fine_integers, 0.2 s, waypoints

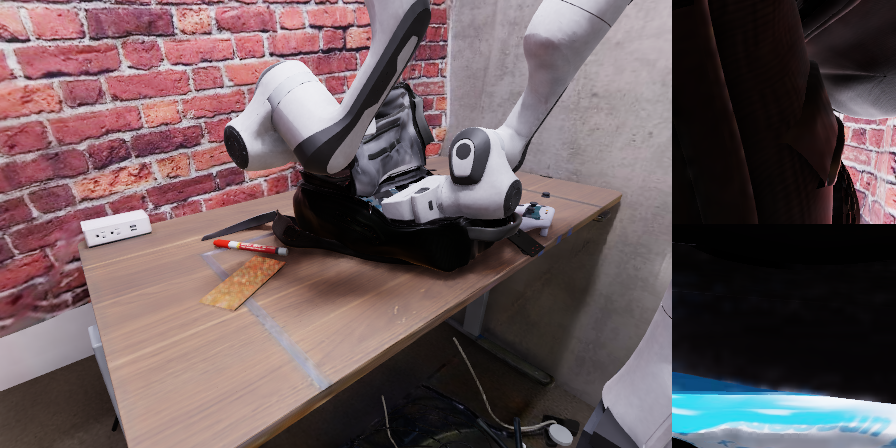R 578 80 99, 97 4 -22, -6 99 -12, 77. L 606 216 270, 20 -98 0, 96 19 -20, 13. Camera 36 715 377, 71 -58 -40, -63 -77 0
57820,8031,9877,-1460,17878,-628,7710,60630,21629,27048,9497,14219,-12093,1290

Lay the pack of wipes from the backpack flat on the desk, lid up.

60989,9051,10077,-1288,16887,-307,7796,60586,21619,27031,9501,14194,-12105,1046
